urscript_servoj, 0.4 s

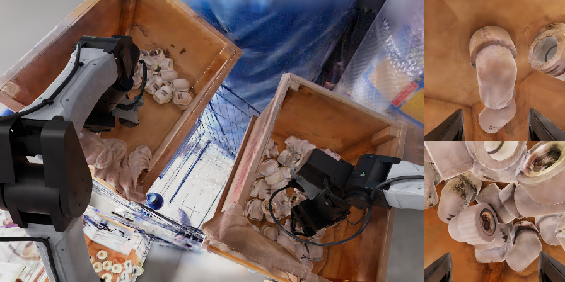R joints 56 119 77 -44 -19 32, 171 -48 -6, -23 23 -94, 39 -87 -31, 67. L joints -6 124 102 -77 -38 68, 394 463 93, -6 63 -78, -98 -19 -8, 51. Camera 62 178 704, 42 -1 -91, -1 -100 1
servoj([0.9755, 2.0752, 1.3490, -0.7711, -0.3279, 0.5551]) # right
rq_move(80) # right
servoj([-0.1066, 2.1675, 1.7766, -1.3387, -0.6672, 1.1925]) # left
rq_move(123) # left

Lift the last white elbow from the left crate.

servoj([0.9748, 2.0728, 1.3434, -0.7614, -0.3327, 0.5547]) # right
rq_move(79) # right
servoj([-0.0775, 2.1717, 1.6936, -1.2289, -0.6673, 1.2408]) # left
rq_move(125) # left
